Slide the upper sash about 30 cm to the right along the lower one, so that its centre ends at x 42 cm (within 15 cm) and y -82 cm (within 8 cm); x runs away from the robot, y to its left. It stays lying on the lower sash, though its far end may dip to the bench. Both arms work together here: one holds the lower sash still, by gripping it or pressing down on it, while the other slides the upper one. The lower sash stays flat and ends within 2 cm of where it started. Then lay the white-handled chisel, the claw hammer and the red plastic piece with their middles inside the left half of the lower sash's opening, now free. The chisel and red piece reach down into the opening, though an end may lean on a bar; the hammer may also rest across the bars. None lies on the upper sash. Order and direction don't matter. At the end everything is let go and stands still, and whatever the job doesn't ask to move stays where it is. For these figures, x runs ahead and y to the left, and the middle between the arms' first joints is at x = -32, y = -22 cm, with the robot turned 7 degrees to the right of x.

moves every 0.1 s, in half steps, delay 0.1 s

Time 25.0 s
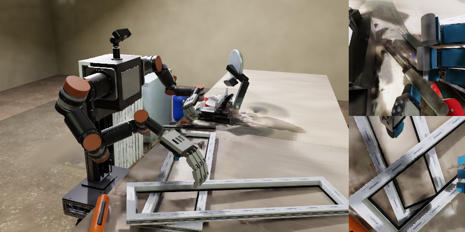C520 R508675561475595517463474589141e408654573 L535703796555583496500495400000e491666866

L498474484
L499488492
L501496497
hold
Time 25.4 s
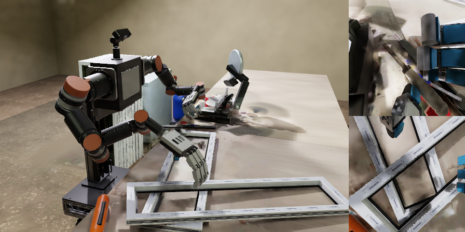C520 R508675561475595517463474589141e408654573 L535699793556583495500494400000e492666865

hold
L499494492
L498486484
L499470462503498497500
L501458442502496495500
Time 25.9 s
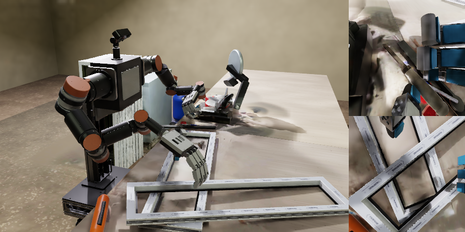C520 R508675561475595517463474589141e408654573 L535695789556583497501496400000e493666862

L500456417503496490500
L499456398505494490500
L498470382504494488500
L497486374506492487500
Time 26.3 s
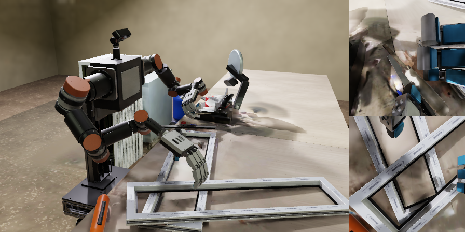C520 R508675561475595517463474589141e408654573 L535688768562579503506499400000e498666850

L496492370506492487500
L497494367506492487500
L495496374504492488500
L495496379504494488500
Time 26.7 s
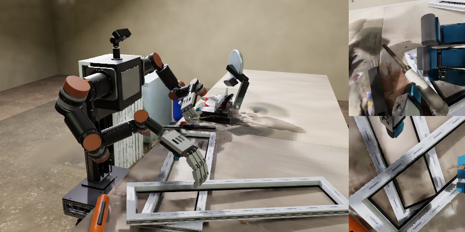C520 R508675561475595517463474589141e408654573 L534688744567573511513503401000e499667833

L495514404504496492500e484498414
L495528427502496495500e477504436
L495548457
L496562476
